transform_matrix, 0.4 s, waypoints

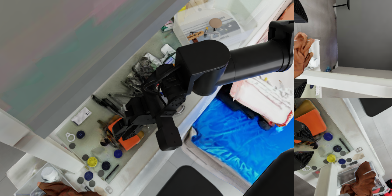R 358 -54 86, 23 54 -81, 47 67 58, 20. L 271 232 172, 96 -12 -25, -12 -99 1, 105. Camera 180 36 773, 26 -31 -91, -76 -65 0
right matrix: -0.853 0.469 0.227 0.358 0.511 0.665 0.545 -0.054 0.104 0.581 -0.807 0.086; gripper: 0.020
left matrix: 0.250 -0.124 0.960 0.271 -0.026 -0.992 -0.122 0.232 0.968 0.005 -0.252 0.172; gripper: 0.105

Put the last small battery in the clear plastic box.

right matrix: -0.949 0.101 0.299 0.345 0.222 0.886 0.407 0.049 -0.224 0.453 -0.863 0.063; gripper: 0.019
